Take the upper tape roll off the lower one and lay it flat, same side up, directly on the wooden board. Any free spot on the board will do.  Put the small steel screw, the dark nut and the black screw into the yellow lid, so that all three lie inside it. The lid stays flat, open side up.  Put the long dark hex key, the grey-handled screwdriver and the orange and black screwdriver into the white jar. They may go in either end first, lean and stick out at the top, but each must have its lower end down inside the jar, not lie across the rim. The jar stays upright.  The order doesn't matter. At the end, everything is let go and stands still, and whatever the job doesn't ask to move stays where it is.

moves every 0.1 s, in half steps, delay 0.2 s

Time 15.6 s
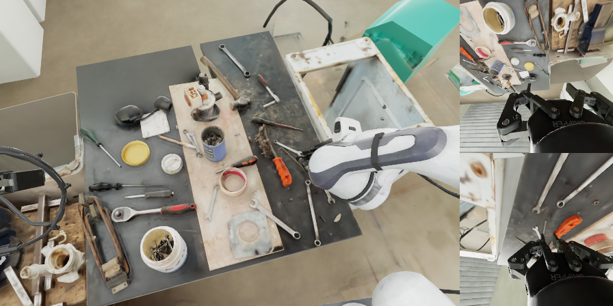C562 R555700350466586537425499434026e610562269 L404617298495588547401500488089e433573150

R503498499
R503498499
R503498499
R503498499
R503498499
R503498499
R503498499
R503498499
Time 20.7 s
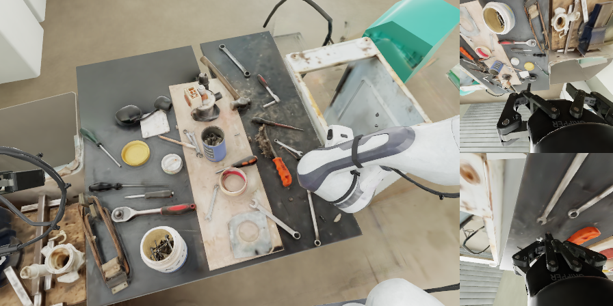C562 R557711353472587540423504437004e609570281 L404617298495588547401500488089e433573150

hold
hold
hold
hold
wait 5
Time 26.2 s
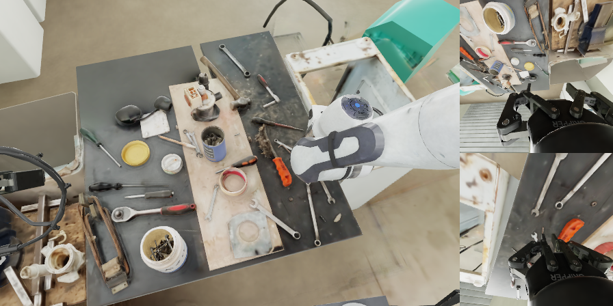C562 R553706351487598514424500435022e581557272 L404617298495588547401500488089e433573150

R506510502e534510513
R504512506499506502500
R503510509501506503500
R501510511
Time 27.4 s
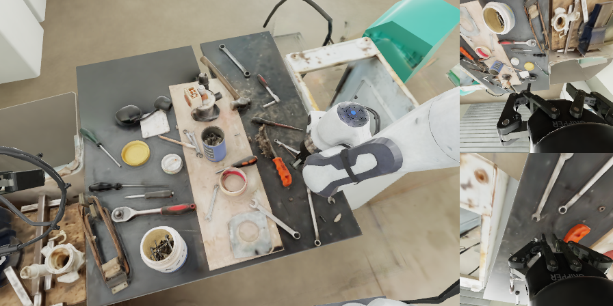C562 R554711350489598515425501434022e587560276 L404617298495588547401500488089e433573150

hold
R500498500
R500496500
R503496503498504499500
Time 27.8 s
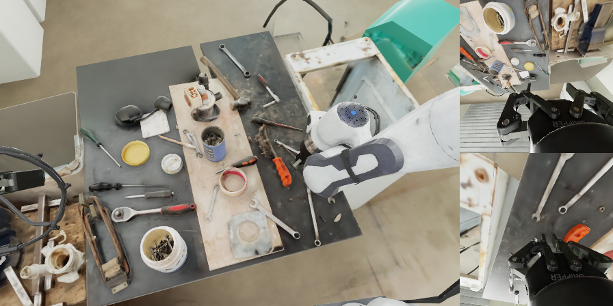C562 R554711350489598515425501434022e588560276 L404617298495588547401500488089e433573150

R506496506498504499500
R507498511496506499500e528506503
R508496513496506501500e534508505
R510498514497506501500
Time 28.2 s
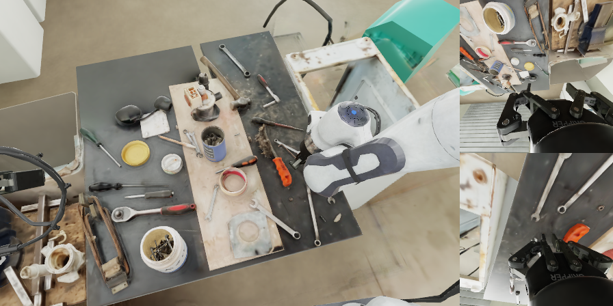C562 R554711350488598514424500435022e589560276 L404617298495588547401500488089e433573150

R510498514
R506502508
R500502506
R500502506e509506505
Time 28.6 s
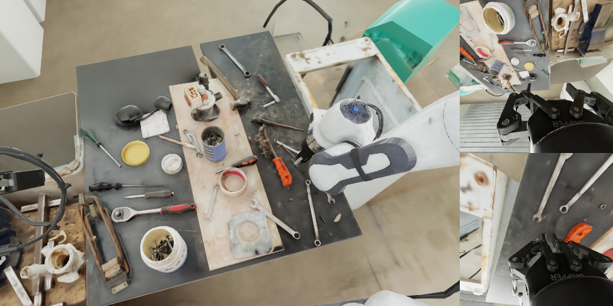C562 R555711351488598513423499437022e593562277 L404617298495588547401500488089e433573150

R502504507e511506506
R503506505
R505508504
R503512503
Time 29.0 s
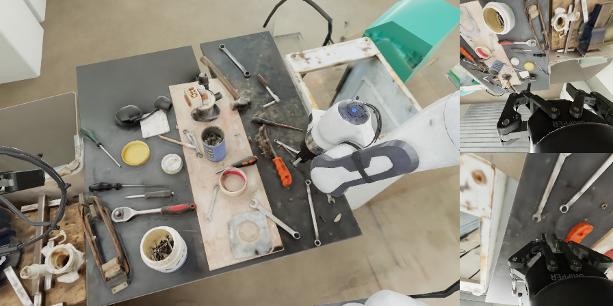C562 R555712351488598513423499437022e594562278 L404617298495588547401500488089e433573150

R503516503
R503518503
R500500500
hold
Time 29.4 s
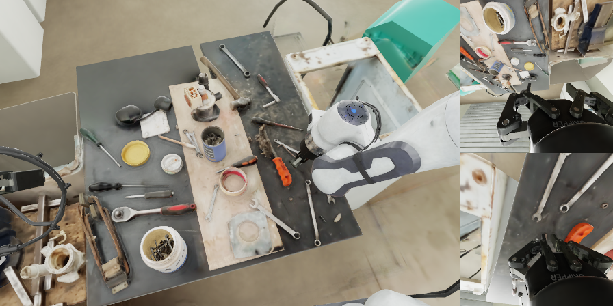C562 R555712352488598514423500437022e594563278 L404617298495588547401500488089e433573150

hold
hold
R500500500500500500479
R500500500500500500479
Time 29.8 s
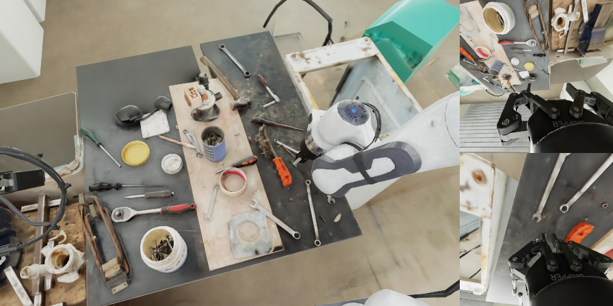C562 R555712352488598514422500437022e594563278 L404617298495588547401500488089e433573150

R500500500500500500479
R503500499500500500494
hold
hold
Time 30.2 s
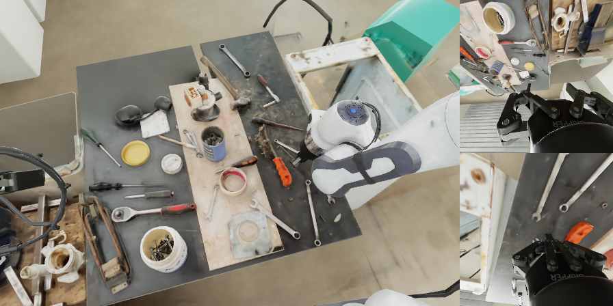C562 R554712352488598514423499437004e594563278 L404617298495588547401500488089e433573150

hold
hold
hold
hold
hold
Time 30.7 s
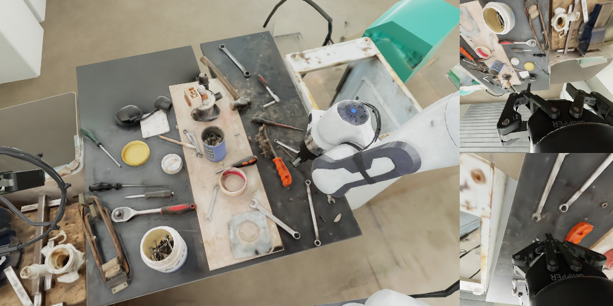C562 R554712352488598514422499437004e594563278 L404617298495588547401500488089e433573150

hold
hold
hold
hold
R503496499
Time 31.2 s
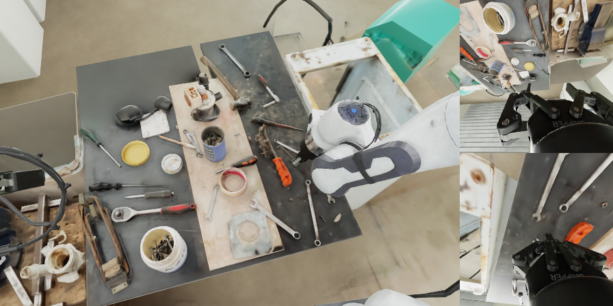C562 R554712352488598514422499437004e594563278 L404617298495588547401500488089e433573150

R503490499
R503478499
R503466499
R501446498
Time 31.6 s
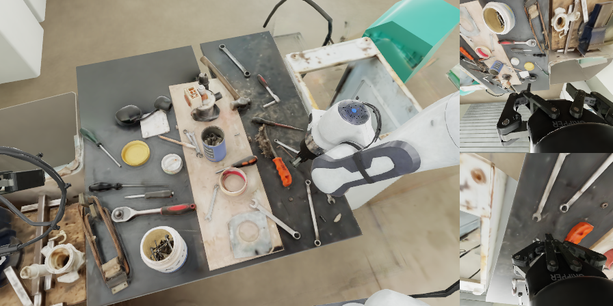C562 R555712352488598514423499437004e594563278 L404617298495588547401500488089e433573150

R503428497
R496414486499504491497
R490406474495508488497
R469408452491518482497
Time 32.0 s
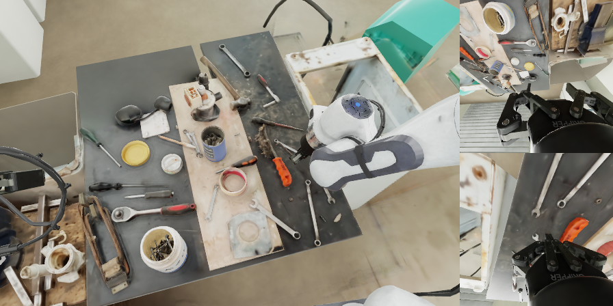C562 R553707353485598513422496437004e595561275 L404617298495588547401500488089e433573150

R453412438486524479497
R449422431483530476497e411448410
R449432431483534476497e417458419
R456442440485534476497
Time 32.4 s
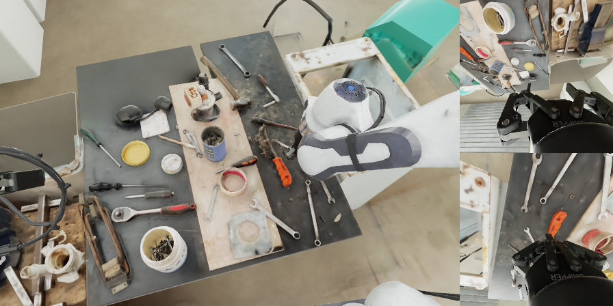C562 R544694346490599505417494444004e588554265 L404617298495588547401500488089e433573150

R460448447484534478497
R458448453483534480497
R455448458485534482497
R448446458484534484497
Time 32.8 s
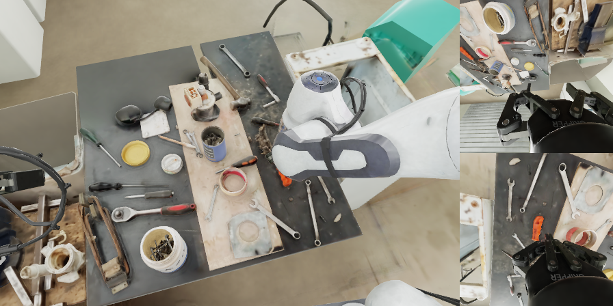C562 R535688336498600495410496457004e580550257 L404617298495588547401500488089e433573150

R443446454482534484497
R447448456484532484497
R443448454482534484497
R443450454482534486497e494500498
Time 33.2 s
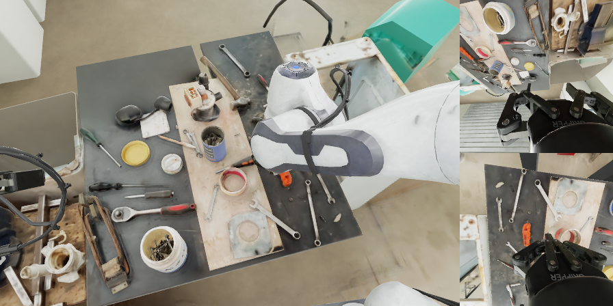C562 R525682329500599484405495470004e576549255 L404617298495588547401500488089e433573150

R445452457483534486497
R439454455482534490497
R435456454480536491497
R438460457479534493497e519510531
